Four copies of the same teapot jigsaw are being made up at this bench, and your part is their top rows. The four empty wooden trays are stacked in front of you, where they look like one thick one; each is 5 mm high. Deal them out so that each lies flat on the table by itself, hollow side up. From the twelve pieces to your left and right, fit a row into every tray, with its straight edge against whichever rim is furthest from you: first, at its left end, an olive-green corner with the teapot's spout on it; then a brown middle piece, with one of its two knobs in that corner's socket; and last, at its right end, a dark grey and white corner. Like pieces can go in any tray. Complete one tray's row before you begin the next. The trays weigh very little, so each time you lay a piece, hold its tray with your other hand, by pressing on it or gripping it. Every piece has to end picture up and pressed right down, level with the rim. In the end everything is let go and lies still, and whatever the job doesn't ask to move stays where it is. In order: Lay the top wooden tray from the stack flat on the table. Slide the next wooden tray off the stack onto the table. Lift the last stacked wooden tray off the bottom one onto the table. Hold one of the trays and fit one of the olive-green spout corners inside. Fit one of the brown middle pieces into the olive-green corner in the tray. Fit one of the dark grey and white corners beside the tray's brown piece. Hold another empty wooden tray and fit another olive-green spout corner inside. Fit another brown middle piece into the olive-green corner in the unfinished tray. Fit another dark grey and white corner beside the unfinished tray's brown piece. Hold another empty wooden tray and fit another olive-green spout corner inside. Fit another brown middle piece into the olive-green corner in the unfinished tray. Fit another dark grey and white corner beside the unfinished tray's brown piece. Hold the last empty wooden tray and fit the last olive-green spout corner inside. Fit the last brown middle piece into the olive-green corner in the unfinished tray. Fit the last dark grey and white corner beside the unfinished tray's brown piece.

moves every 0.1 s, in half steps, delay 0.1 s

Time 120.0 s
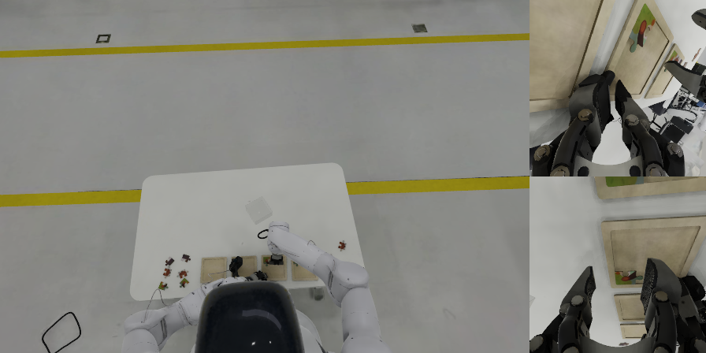C560 R510856353500600500496500400053e560759302 L496862334555572541558431543000e406771271

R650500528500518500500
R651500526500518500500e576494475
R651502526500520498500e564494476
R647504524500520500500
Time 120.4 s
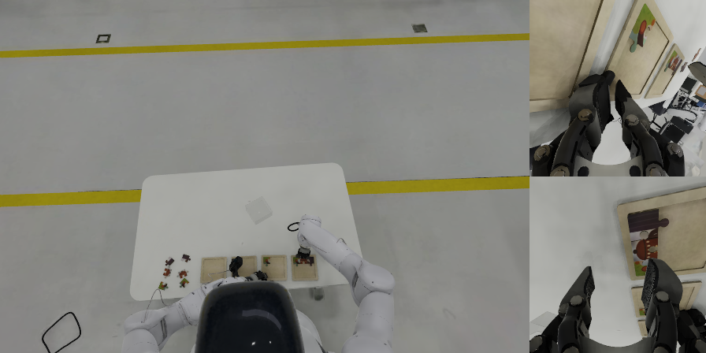C560 R539856359500600500483500401054e576756299 L496862334555572541558431543000e406771271

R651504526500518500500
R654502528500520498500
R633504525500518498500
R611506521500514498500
